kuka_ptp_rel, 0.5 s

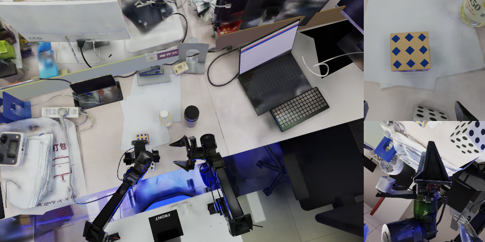R joints 3 75 55 -27 -61 98, 307 -144 217, 30 89 -35, -82 5 -57, 87. L joints -47 110 90 -41 -20 -29, 367 -4 112, 53 -10 -84, -22 -98 -2, 87. Camera 206 -150 1444, 19 -6 -98, -29 -96 0

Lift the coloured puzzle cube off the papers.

R: GRIP(87.8)
L: PTP_REL {A1 0.85, A2 2.78, A3 2.64, A4 0.21, A5 -0.91, A6 -1.42}
L: GRIP(87.8)
